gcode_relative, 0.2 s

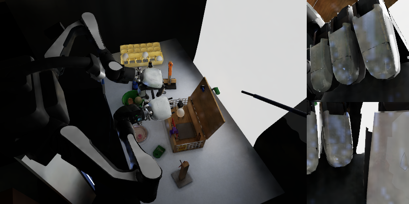R 350 -6 203, 24 89 -38, -97 26 0, 10, tips 34 89 67, 35 53 72, 22 72 5, 35 72 -11, 51 70 -24. L 362 46 187, -4 -54 -84, 97 -21 9, 34, tips 36 -101 73, 37 -42 74, 19 -71 12, 34 -70 -2, 41 -78 -26. Camera 122 -570 1023, 22 56 -80, 93 -37 0

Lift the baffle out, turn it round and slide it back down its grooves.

T1 G91 G1 X0.0 Y0.0 Z0.0 A0.0 B0.0 C0.0 S0.0
T2 G91 G1 X-0.7 Y-1.0 Z-4.3 A0.0 B0.0 C0.0 S39.8
